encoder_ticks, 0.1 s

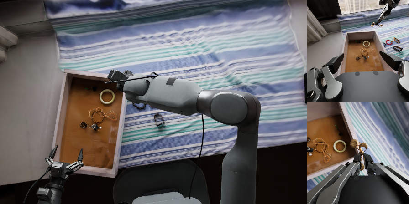R joints 36 80 -96 82 114 -32 17, 565 83 170, 34 23 -91, 79 -60 14, 11. L joints 119 -73 -71 -135 -24 28 35, 298 326 243, 77 -23 -59, -27 -96 1, 100. Camera 337 -35 1328, 8 -1 -100, -15 -99 0
2453,2956,950,2976,3340,1682,2242,11,3401,1220,1243,513,1773,2369,2444,100

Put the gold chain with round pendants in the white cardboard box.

2406,3043,953,2945,3320,1708,2277,0,3401,1220,1243,513,1773,2369,2444,100
